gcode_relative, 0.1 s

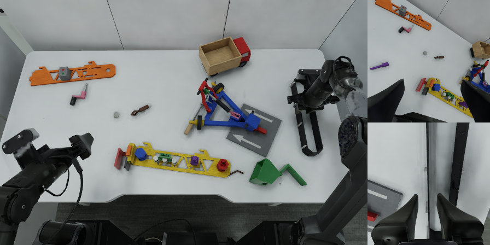R 393 -384 57, -1 0 -100, 0 -100 0, 28. L 197 272 259, 69 -11 -71, 29 -86 41, 89. Camera 2 -3 847, 40 2 -92, 1 -100 -2

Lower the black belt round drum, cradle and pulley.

T1 G91 G1 X-0.1 Y0.4 Z-2.9 A0.0 B0.0 C0.0 S27.2
T2 G91 G1 X0.0 Y0.0 Z0.0 A0.0 B0.0 C0.0 S89.5
